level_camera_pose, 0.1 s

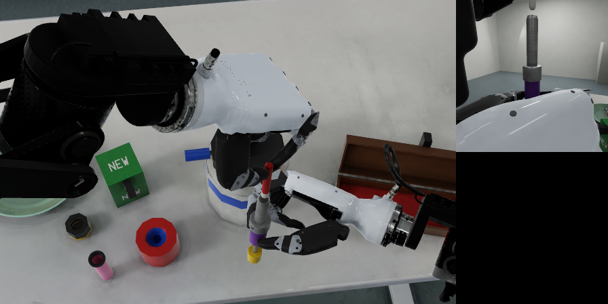R 32 658 237, -89 -9 -45, -45 -1 89, 17, tips -26 119 184, -32 163 205, -38 125 157, -59 130 148, -79 136 140. L 41 489 239, 19 94 -28, 77 4 64, 6, tips 10 124 195, 12 165 201, 23 127 151, 45 133 145, 66 138 140. Camera 888, 0 88 47, 100 0 0
R508665309411491455455499589017t500500500i500500500m500500500r500500500l500500500 L510622310519594472577504564006t500500500i500500500m500500500r500500500l500500500

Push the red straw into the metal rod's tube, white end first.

R508665309411491455455499589000 L510624310518595473577504564000
